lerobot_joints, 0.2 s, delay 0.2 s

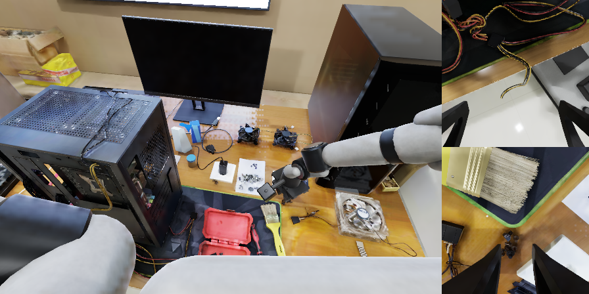R joints -60 27 -98 -71 -4 12 -41, 458 -152 39, 1 0 -100, 88 48 1, 30. L joints 25 127 -49 -120 49 -36 1, 183 398 91, 42 -29 -86, -57 -82 0, 89. Torso joints 709. Base. Camera 64 57 678, 70 0 -72, 1 -100 0
{"right_j1.pos": -60.2, "right_j2.pos": 27.3, "right_j3.pos": -98.2, "right_j4.pos": -70.8, "right_j5.pos": -4.0, "right_j6.pos": 11.5, "right_j7.pos": -41.2, "right_grip.pos": 34, "left_j1.pos": 24.8, "left_j2.pos": 126.8, "left_j3.pos": -48.9, "left_j4.pos": -120.5, "left_j5.pos": 48.8, "left_j6.pos": -36.2, "left_j7.pos": 0.9, "left_grip.pos": 98, "t1.pos": 709.3, "forward.pos": 0.0, "left.pos": 0.0, "turn_left.pos": 0.0}

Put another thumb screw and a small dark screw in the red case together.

{"right_j1.pos": -59.8, "right_j2.pos": 27.2, "right_j3.pos": -97.6, "right_j4.pos": -69.1, "right_j5.pos": -4.5, "right_j6.pos": 10.2, "right_j7.pos": -41.4, "right_grip.pos": 34, "left_j1.pos": 24.8, "left_j2.pos": 126.8, "left_j3.pos": -48.9, "left_j4.pos": -120.5, "left_j5.pos": 48.8, "left_j6.pos": -36.2, "left_j7.pos": 0.9, "left_grip.pos": 100, "t1.pos": 709.3, "forward.pos": 0.0, "left.pos": 0.0, "turn_left.pos": 0.0}
